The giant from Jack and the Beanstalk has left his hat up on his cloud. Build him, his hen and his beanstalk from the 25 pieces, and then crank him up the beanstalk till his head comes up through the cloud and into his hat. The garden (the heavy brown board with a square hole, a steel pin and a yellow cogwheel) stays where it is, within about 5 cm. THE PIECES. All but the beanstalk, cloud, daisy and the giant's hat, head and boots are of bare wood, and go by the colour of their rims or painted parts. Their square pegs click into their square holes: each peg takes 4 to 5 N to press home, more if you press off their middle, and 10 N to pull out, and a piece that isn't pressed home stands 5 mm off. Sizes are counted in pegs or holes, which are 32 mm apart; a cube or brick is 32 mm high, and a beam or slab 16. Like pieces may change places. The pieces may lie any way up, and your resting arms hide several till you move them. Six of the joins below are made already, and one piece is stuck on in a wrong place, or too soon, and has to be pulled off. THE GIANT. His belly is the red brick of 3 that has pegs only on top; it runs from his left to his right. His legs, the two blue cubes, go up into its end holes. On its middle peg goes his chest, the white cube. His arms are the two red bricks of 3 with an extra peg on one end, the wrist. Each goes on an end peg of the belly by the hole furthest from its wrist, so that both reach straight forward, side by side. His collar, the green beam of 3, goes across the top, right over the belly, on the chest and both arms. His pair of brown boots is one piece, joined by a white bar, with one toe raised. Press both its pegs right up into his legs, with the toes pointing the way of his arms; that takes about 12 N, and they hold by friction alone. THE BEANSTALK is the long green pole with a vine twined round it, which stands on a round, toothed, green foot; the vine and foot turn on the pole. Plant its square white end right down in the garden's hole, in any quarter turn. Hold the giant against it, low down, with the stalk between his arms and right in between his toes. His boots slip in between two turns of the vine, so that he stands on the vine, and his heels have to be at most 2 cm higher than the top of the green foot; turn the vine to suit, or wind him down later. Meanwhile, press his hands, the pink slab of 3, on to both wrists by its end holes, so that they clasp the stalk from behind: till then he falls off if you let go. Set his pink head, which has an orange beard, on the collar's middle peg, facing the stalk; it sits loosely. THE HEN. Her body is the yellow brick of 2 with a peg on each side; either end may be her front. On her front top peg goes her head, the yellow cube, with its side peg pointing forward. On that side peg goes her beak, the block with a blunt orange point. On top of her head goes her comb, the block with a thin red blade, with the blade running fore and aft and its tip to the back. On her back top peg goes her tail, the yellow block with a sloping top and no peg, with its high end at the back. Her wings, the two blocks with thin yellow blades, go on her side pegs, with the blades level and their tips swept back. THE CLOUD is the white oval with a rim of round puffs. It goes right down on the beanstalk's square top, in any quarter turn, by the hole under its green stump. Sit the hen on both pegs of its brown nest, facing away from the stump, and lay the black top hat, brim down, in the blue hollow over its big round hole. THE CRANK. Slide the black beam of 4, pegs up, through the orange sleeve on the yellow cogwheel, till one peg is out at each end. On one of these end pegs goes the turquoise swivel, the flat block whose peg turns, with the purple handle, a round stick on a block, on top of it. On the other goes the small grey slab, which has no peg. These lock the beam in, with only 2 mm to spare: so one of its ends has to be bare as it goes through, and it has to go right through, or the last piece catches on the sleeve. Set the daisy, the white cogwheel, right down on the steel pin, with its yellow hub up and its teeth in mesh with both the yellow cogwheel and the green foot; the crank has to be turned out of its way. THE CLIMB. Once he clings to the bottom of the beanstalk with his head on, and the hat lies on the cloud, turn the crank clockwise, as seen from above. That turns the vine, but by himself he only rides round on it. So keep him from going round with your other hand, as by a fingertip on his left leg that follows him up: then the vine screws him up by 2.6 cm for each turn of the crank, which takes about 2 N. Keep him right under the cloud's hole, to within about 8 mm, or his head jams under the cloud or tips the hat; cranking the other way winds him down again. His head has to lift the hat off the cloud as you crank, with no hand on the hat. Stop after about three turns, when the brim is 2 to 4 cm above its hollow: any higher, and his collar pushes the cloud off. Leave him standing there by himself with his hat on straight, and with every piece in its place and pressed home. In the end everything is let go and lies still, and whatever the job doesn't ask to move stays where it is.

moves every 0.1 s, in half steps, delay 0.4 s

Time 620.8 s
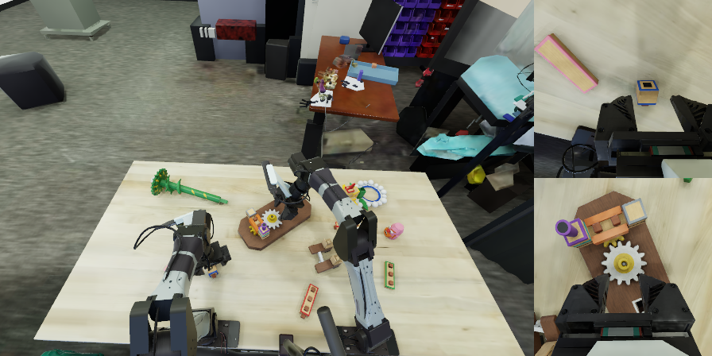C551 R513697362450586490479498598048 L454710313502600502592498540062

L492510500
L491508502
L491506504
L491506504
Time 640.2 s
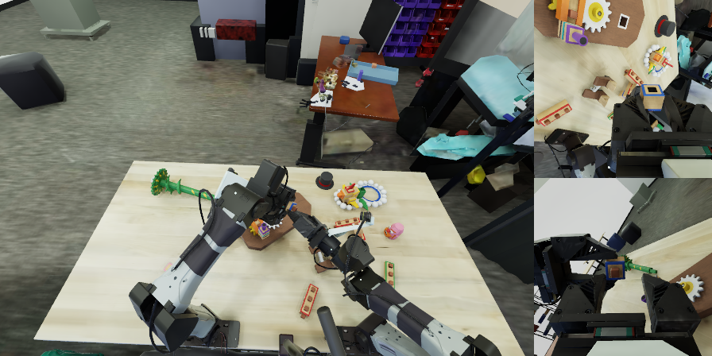C551 R522653341438496578548577542059 L520650342545577545544437564031

L505502495
R502502501 L504502499
R502502501 L502502499
hold
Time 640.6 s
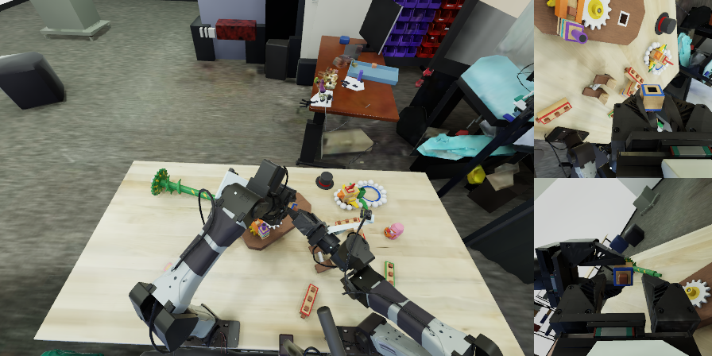C551 R521649341437493578546577544059 L520650341546577544544437564031

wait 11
R502502501498500499460
R502502501499500498460
R500502500500500500460
R500502500499500498470
R500502500499500498470
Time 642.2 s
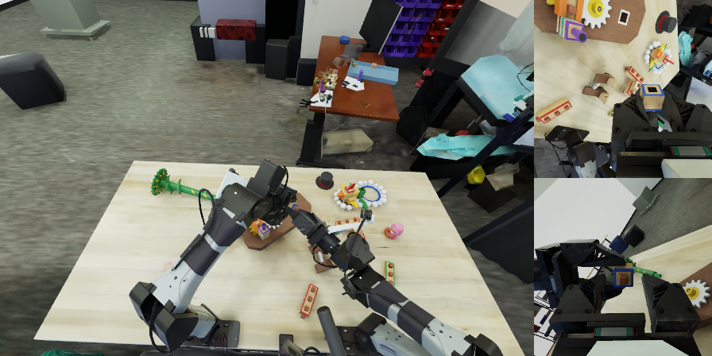C551 R521649341438493578547577544050 L521650341547577543545437564031

R502502501501500498470
hold
hold
hold
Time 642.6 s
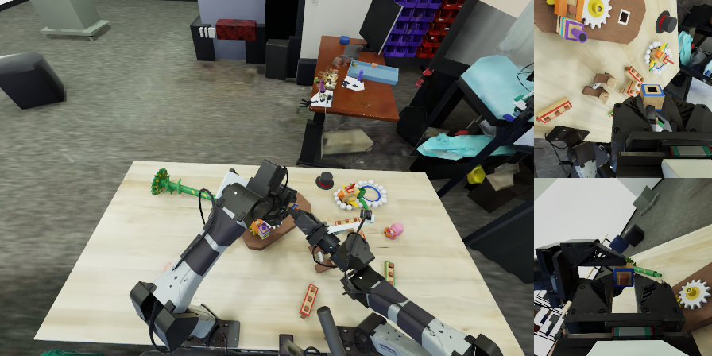C551 R521649341437493578546577544031 L521650341547577543545437564031

hold
L500500500500500500514
R500500500
L500500500500500500526
R500496500 L500500500500500500514
R500492500 L497504497498500501507
R501492498 L494508492495500503500
R501490498 L486502484493500504500
R500490500 L478498475492500506500
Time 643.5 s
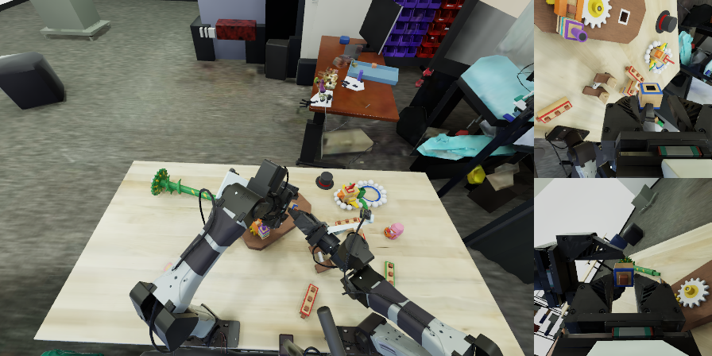C551 R520650341437495578547577543031 L521650341547577543545437564053

R500490500 L477482477
R500490500 L478472481500500500500
R500490500 L481468486
R501490498 L482474489
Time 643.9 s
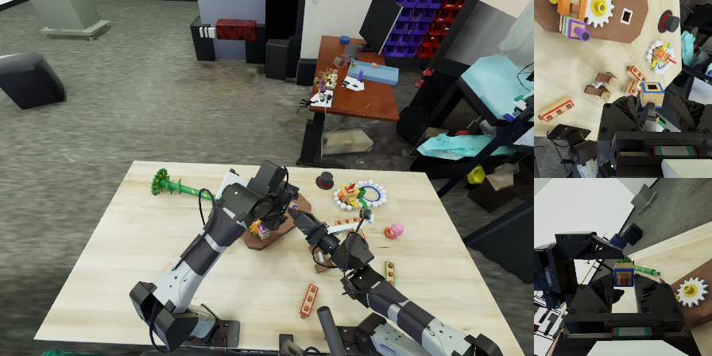C551 R520650341437495578547577543031 L520651340546578541546439565057

R500490500 L482470489
R500490500 L481468493507500498500
R501490498 L483470495507498498500
R500490500 L481472495507498498500
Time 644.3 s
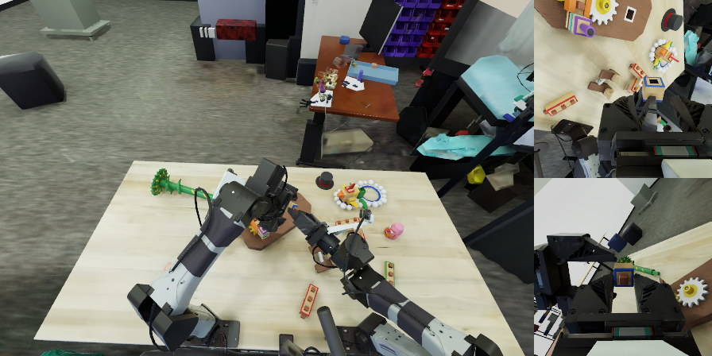C551 R520650341437495578547577543031 L519649338546579540546440566057

R500490500 L481470495507498498500
R500490500 L482472497507498498500
R500490500 L482474497507498498500
R501490498 L482478497
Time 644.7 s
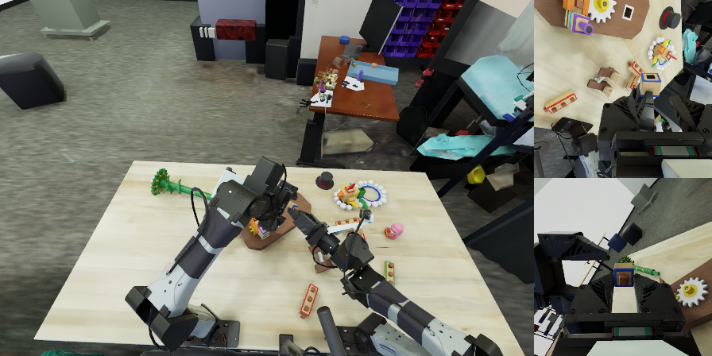C551 R520650341437495578547577543031 L519647337547579540546440565057

R500490500 L482480497
R500490500 L484480498
R501490498 L484480498
R500490500 L487482496
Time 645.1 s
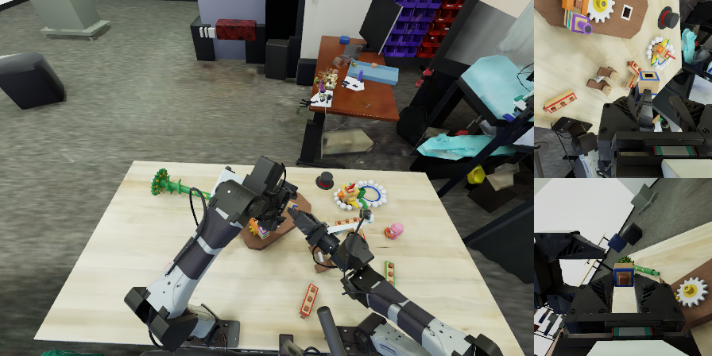C551 R520650341437495578547577543031 L518645337547578541546439565057

R500490500 L490486497
R500490500 L490488499
R501490498 L490488499
R500490500 L490488499
R500490500 L490488499
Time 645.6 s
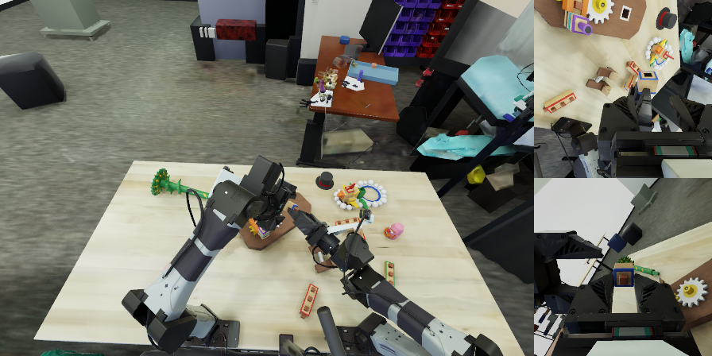C551 R520650341437495578548577543031 L518644337547578542545438564057

R500490500 L492488500
R501490498 L492488498
R501492498 L496492499
R501492498 L498496499
R501492498
R501492498
R501492498
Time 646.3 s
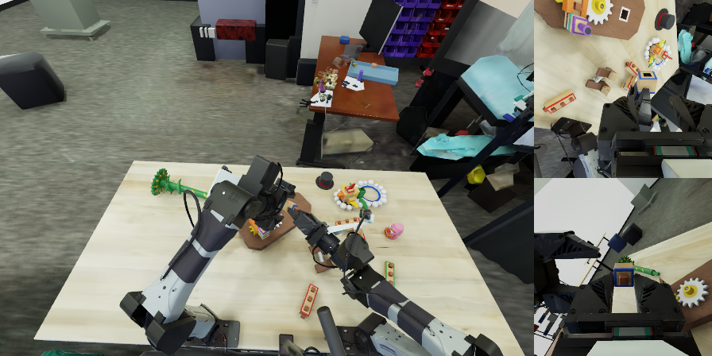C551 R520650341437495578547577543031 L517643337547577542545437564057

R501492498
R501492498
R500492500
R500494500
R500496500
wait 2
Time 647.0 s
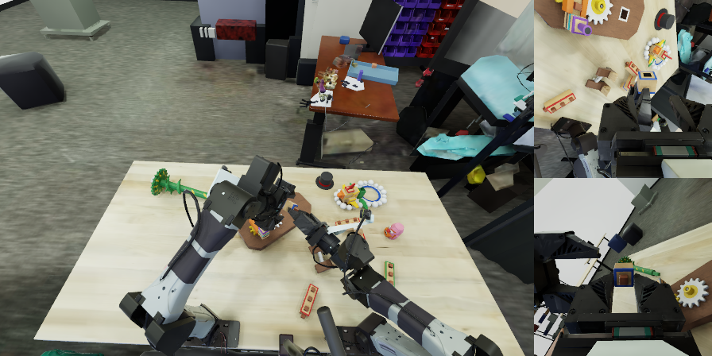C551 R521650341437494578547577544031 L517643336547577543545437564057

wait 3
R502508509500502492490 L491496495499504502500
R502518515501502482490 L485492487499508502500
R509572527497502445490 L485490442499550498500
R513632535488500409490 L494496395496590493500
R520656539485496392490 L485500392505608489500
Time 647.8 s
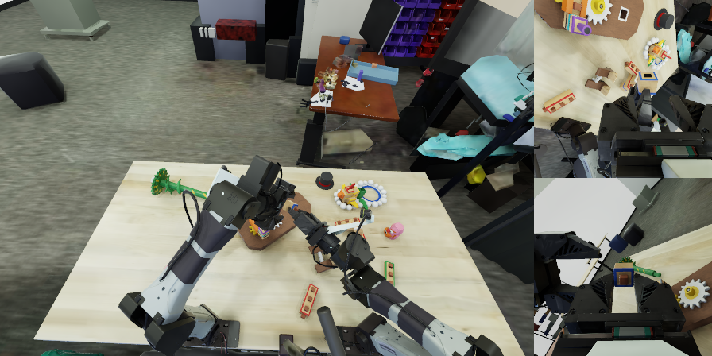C551 R521649341437494578547576544031 L517643336547577543545437563057

R526662534484492387490 L477506404517610484500
R537650525485484392490 L471512440535596481500
R544638514484478394490 L472514461548586478500
R549628501483470398490 L480528474555576474500
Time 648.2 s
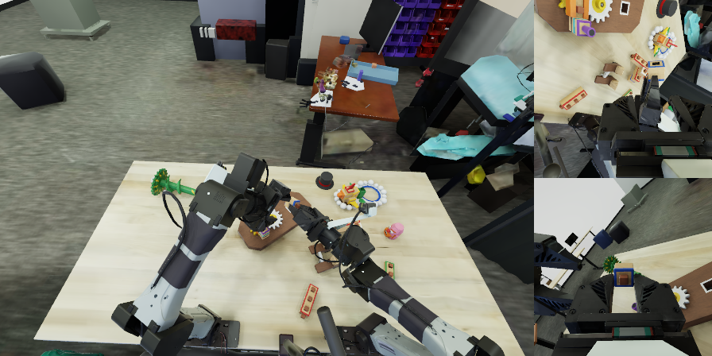C551 R522652346439504579564562546031 L512640331555576534557436552057

R555622490481464399490 L486538484559566473500
R559618475478456402490 L495560482556556470500
R564618466473450405490 L499568483557548466500
R566610450469442412490 L502572480562540463500
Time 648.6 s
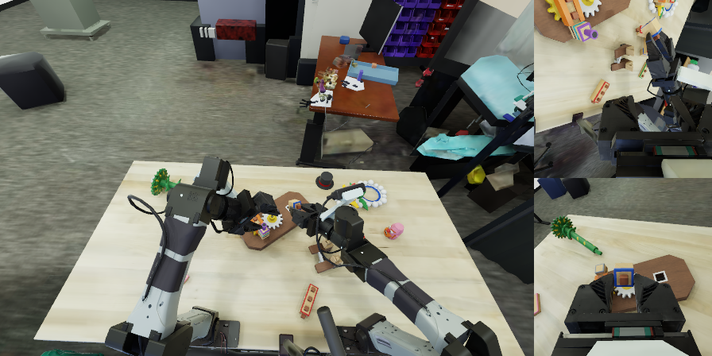C551 R527667353446535577584525548031 L502642325569569521567428517057

R569604440464436415490 L500572477565534462500
R569594424459430424490 L500570469569528461500
R568584413455424429490 L499570466571522462500
R568574399453420439490 L502576457563514468500
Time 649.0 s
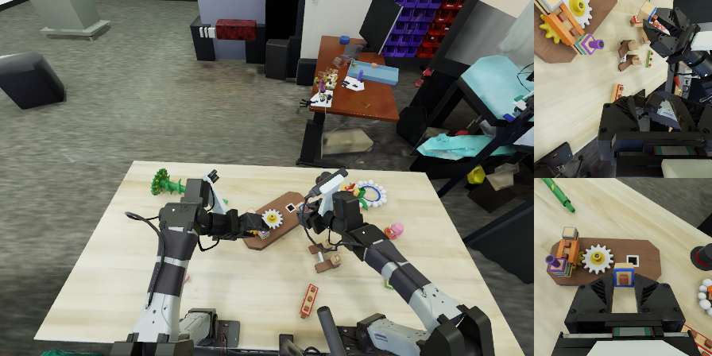C551 R536676355456560567578489562031 L497656321580558518560421486057

R565564387447416446490 L501580451554508471500
R562550376444410455490 L504560457541504478500
R558540369439408464490 L505544468528502481500
R552526382445412474490 L509512484521502485500
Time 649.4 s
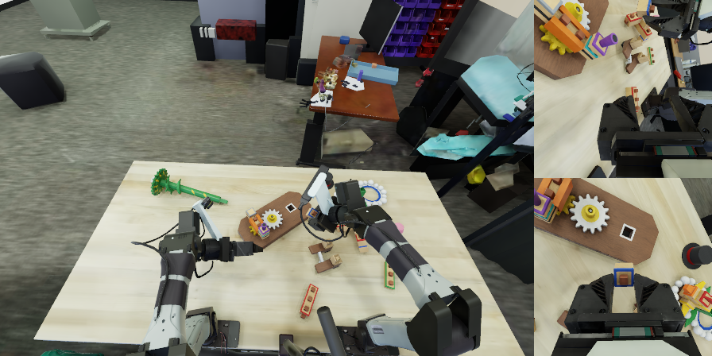C551 R546683352466580548549471582031 L494673315588542524548421462057

R548516397449416482490 L511496491514504485500
R535520420459430491490 L510486494508502486500
R526526439466442495490 L510488494502502484500
R511546432465460499490 L510488493500502484500
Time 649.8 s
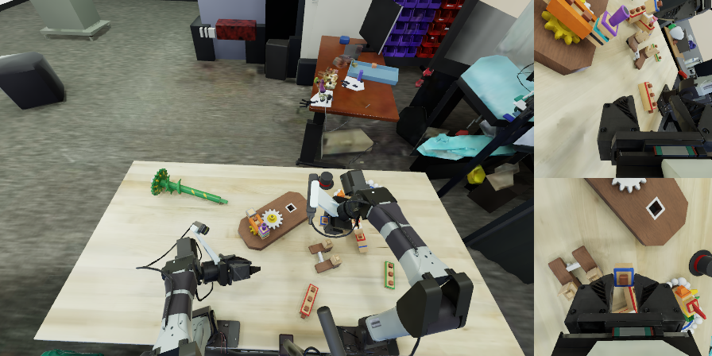C551 R556685345473593524508477597031 L493686308589534529544426449057

R503558430465474500490 L510488493499502483500
R498556427464486502490 L510488493497502482500
R496558424462492502490 L510490493497500482500
R496546432466496503490 L510490493495500482500
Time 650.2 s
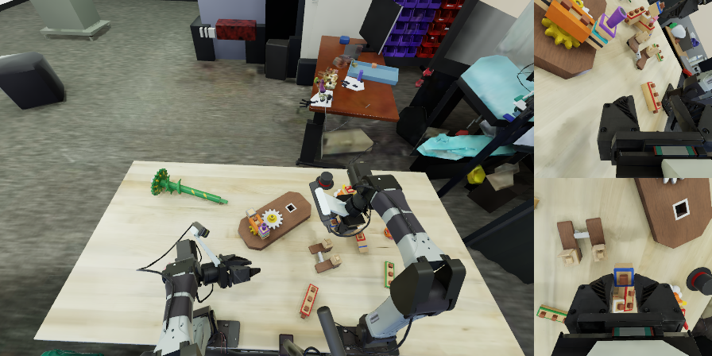C551 R563684343476596511476483596031 L493686309589533530545430445057

R494536438468498503490 L510490493495500482500
R494532440470500504490 L511490491495500482500
R494532440468500503490 L511490491493500481500
R496532441468500503490 L511490491493500481500
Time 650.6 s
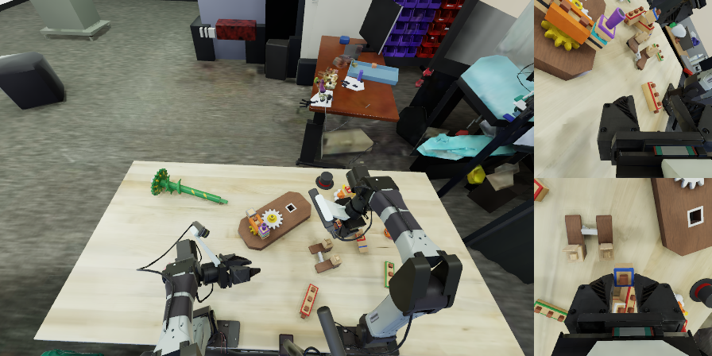C551 R564688341476597506468487594031 L493686309589533530545431443057

R496530439468500502490 L511490491493500481500
R496530439468500502490 L511490491493500481500
R494530438468502502490 L511490491493500481500
R494530438468502502490 L511492489493500481500
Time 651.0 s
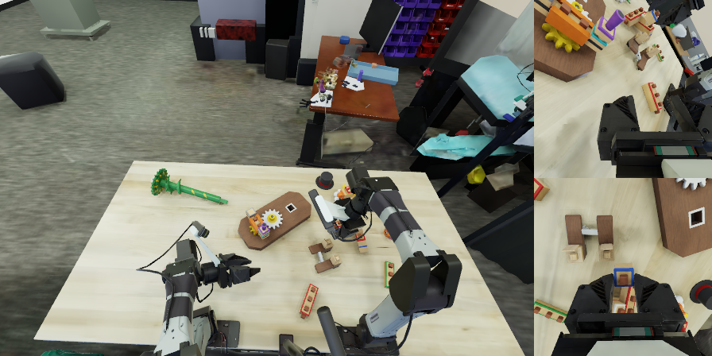C551 R564689341476597506467486593031 L493686309589533531545431443057

R494530438468502502490 L511492489493500481500
R494530438468500503490 L509492490492500483500
R494530438468500502490 L508490494496500486500
R495526443470500502490 L506490493495500488500
R496522447472500503490 L506490493495500488500
R496522447472500503490 L506490493495500488500
R496522447472500503490 L507490496495502488500
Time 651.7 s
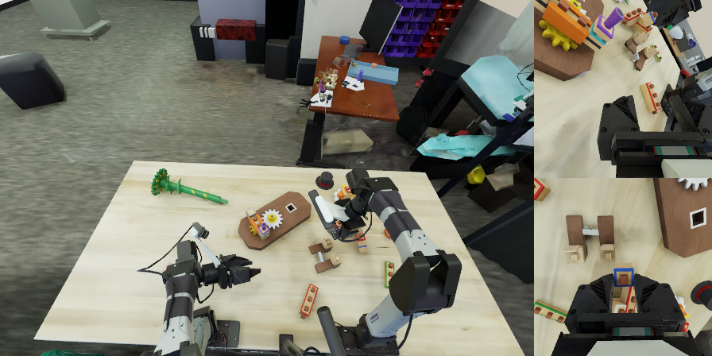C551 R564689341476597505467487594031 L494686308590531530543430443057

R496520447473502501490 L507490496497502489500
R496520447473502501490 L507490496497502489500
R498516449477500502490 L507490496497500489500
R498514456479500500490 L507490496497502489500
R497512458479500500490 L508490494495502488500
R499510460481502501490 L508490494497502489500
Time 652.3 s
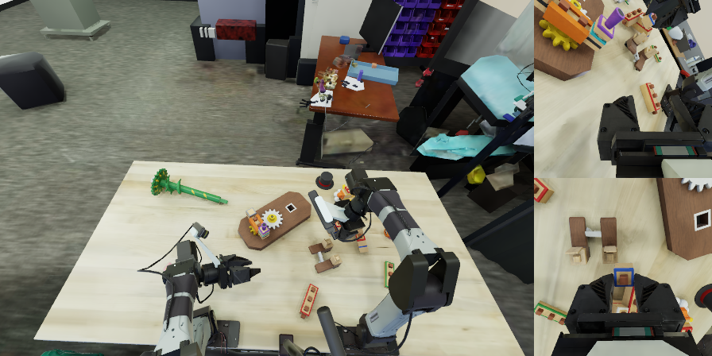C551 R563691339475597502467490594031 L493686308590531531543429444057

R499510460481502501490 L508490494497502489500
R499510460481500501490 L507490496497502489500
R499510460481500501490 L508490494497502489500
R495516459481500501490 L508490494497502489500
